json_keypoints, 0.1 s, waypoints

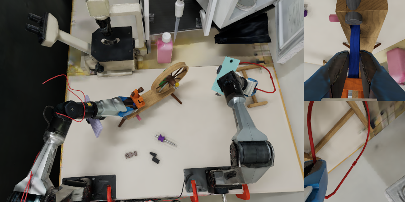R 373 -486 118, 26 -59 -77, 76 -37 54, 1. L 316 41 156, 24 -60 -77, 90 44 -6, 16. Camera 46 -24 984, 32 -1 -95, -7 -100 -1
{"right": {"points": [341.9, -415.8, 210.0, 364.6, -482.5, 112.3, 380.8, -490.3, 123.8]}, "left": {"points": [287.8, 112.6, 248.1, 332.4, 48.7, 155.1, 300.5, 33.1, 157.3]}}

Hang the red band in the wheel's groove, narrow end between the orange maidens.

{"right": {"points": [328.2, -408.9, 260.5, 359.9, -486.3, 173.8, 378.6, -488.5, 185.4]}, "left": {"points": [286.9, 113.0, 247.7, 325.1, 45.4, 155.7, 307.2, 36.5, 156.9]}}
